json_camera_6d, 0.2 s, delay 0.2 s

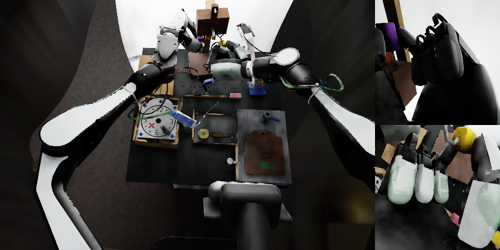R 113 -250 814, -1 -53 85, 92 -34 -21, 20, tips 40 94 68, 43 51 75, 23 76 1, 39 72 -12, 53 71 -25. L 37 -265 796, 90 -13 41, -28 -90 34, 18, tips 34 -94 74, 36 -54 81, 15 -76 10, 30 -76 -4, 44 -76 -15. Camera 784, 0 -36 -93
{"right": {"position": [0.113, -0.250, 0.814], "rotation": [-0.401, -0.774, -0.491, 0.916, -0.341, -0.210], "gripper": 0.020, "thumb": [0.040, 0.094, 0.068], "index": [0.043, 0.051, 0.075], "middle": [0.023, 0.076, 0.001], "ring": [0.039, 0.072, -0.012], "little": [0.053, 0.071, -0.025]}, "left": {"position": [0.037, -0.265, 0.796], "rotation": [-0.325, 0.423, 0.846, -0.285, -0.897, 0.339], "gripper": 0.018, "thumb": [0.034, -0.094, 0.074], "index": [0.036, -0.054, 0.081], "middle": [0.015, -0.076, 0.010], "ring": [0.030, -0.076, -0.004], "little": [0.044, -0.076, -0.015]}}

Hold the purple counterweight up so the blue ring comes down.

{"right": {"position": [0.111, -0.262, 0.818], "rotation": [-0.388, -0.778, -0.495, 0.922, -0.334, -0.198], "gripper": 0.000, "thumb": [0.041, 0.095, 0.068], "index": [0.043, 0.051, 0.076], "middle": [0.023, 0.076, 0.001], "ring": [0.039, 0.072, -0.012], "little": [0.053, 0.071, -0.025]}, "left": {"position": [0.039, -0.262, 0.798], "rotation": [-0.323, 0.425, 0.846, -0.276, -0.897, 0.345], "gripper": 0.000, "thumb": [0.034, -0.094, 0.074], "index": [0.036, -0.054, 0.081], "middle": [0.015, -0.076, 0.010], "ring": [0.030, -0.076, -0.004], "little": [0.044, -0.076, -0.015]}}
